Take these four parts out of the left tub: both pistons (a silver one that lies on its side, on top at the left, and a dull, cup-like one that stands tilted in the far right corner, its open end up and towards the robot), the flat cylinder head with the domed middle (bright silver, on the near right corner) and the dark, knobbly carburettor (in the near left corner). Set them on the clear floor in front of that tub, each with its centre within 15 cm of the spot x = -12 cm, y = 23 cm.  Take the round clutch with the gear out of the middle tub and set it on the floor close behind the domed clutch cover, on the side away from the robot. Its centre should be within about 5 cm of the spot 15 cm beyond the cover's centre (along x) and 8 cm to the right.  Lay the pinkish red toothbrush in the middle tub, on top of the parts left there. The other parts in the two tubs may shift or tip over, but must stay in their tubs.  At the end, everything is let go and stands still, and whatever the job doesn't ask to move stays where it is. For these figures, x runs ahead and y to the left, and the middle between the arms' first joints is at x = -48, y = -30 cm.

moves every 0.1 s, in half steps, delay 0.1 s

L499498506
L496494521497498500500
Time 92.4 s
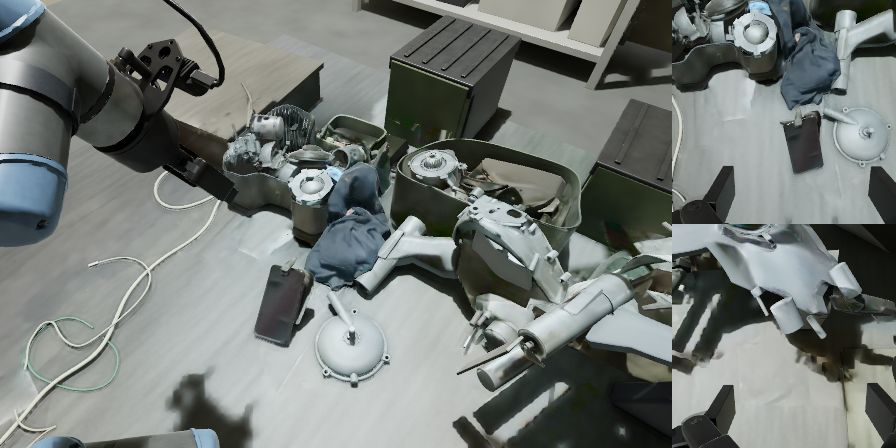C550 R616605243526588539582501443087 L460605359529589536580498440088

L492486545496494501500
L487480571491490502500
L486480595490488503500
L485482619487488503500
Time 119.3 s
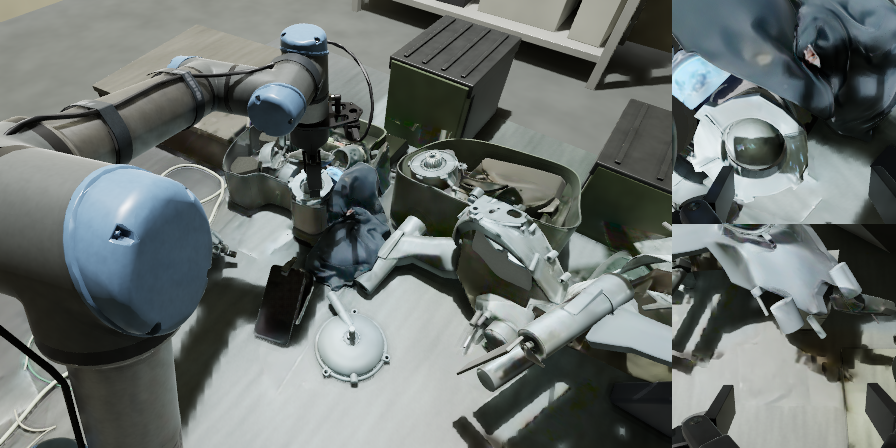C550 R616605243526588539582501443087 L490662418502600500513500401088

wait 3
L500504500500500500460
L500508500500500500460
L500512500501500502460
L500514497500500503462
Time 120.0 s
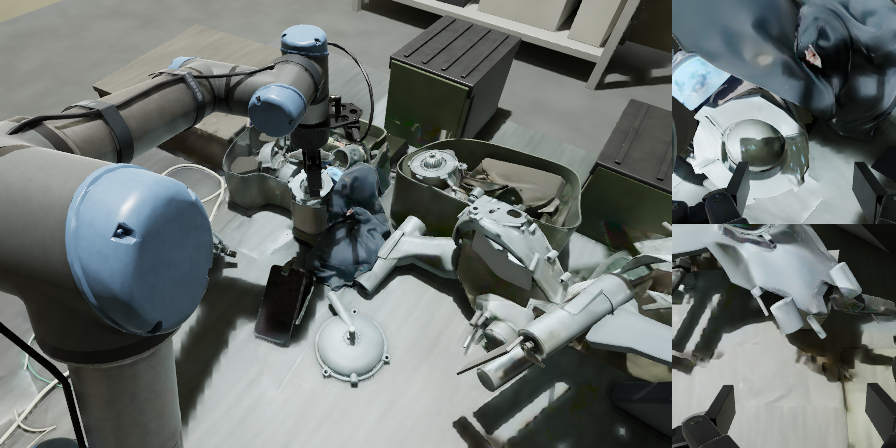C550 R616605243526588539582501443087 L490662418501600500513500401063

L500514497500500503477
L500512497500500503488
L502518499
L500526497
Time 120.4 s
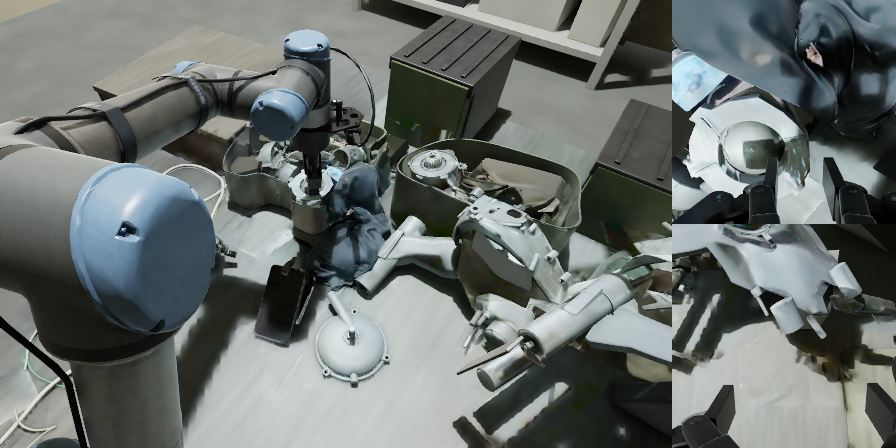C550 R616605243526588539582501443087 L490664418500600500513500401032

L500530497
L499530498
L500526500
L500522500
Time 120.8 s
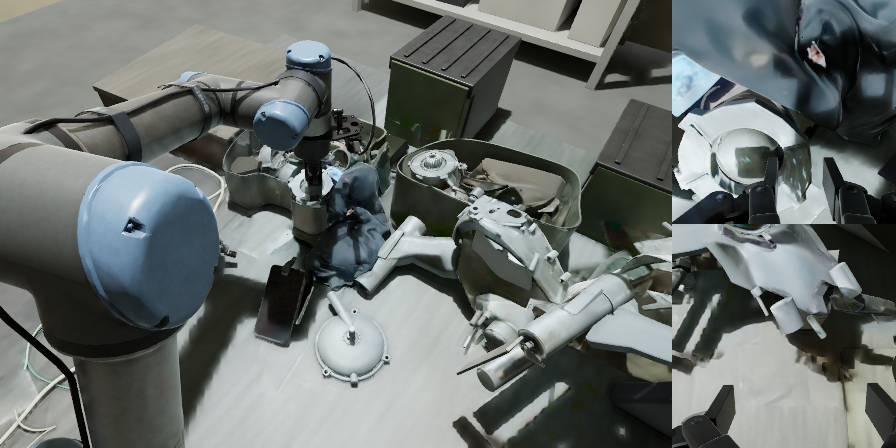C550 R616605243526588539582501443087 L490669418500600500513500401032

L499516498
L500512497
L500508497500500500468
L499504498500500500468
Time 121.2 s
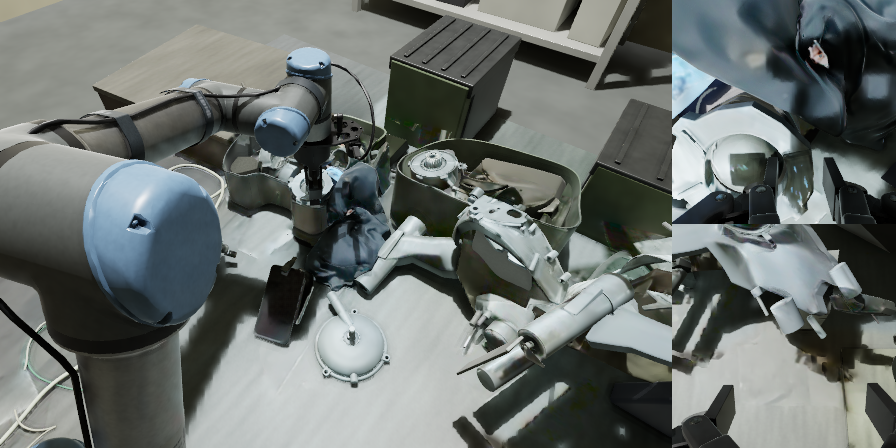C550 R616605243526588539582501443087 L490672418500600500513500401032

L499502498500500500470
L499502498500500500481
L499502498500500500481
L499502498500500500481
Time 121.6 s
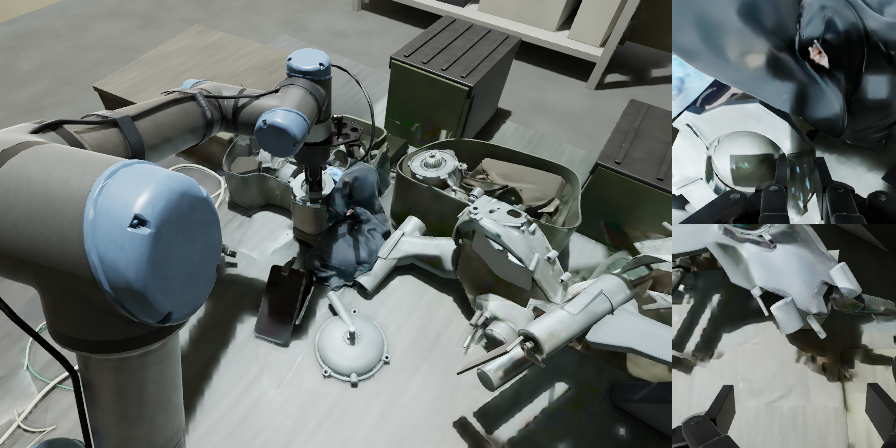C550 R616605243526588539582501443087 L490672418500600500513500401020

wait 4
L500490500
L500480500
L500470500
L501464502
L501462502
L501462502
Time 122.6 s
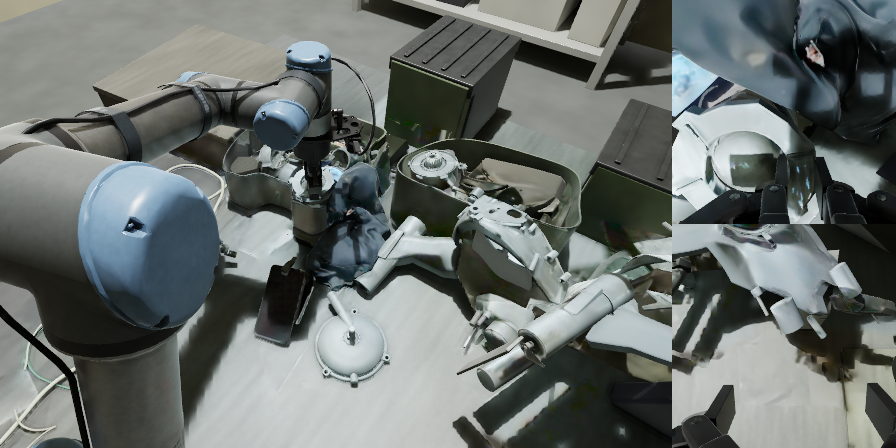C550 R616605243526588539582501443087 L490668417500600500513500401020

L501462502
L501464502
L500464500
L500464500
